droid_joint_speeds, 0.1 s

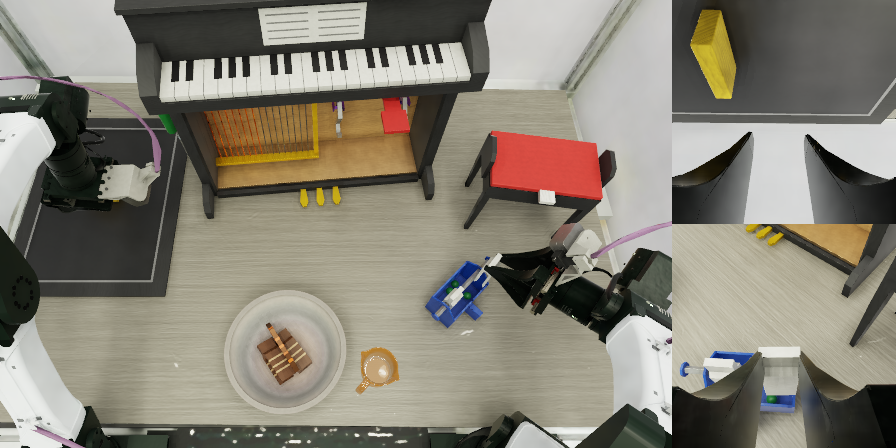R joints -37 73 38 -33 -79 -67, 270 -307 145, 64 74 -18, 75 -66 -2, 28. L joints 6 121 102 -69 -10 96, 412 410 91, 2 17 -98, -100 0 -2, 40. Camera 12 -44 826, 43 -2 -90, 0 -100 2

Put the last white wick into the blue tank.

[-0.01, 0.03, 0.05, -0.09, -0.03, -0.09, 1.00, -0.01, 0.11, 0.09, 0.01, 0.01, 0.02, 0.54]
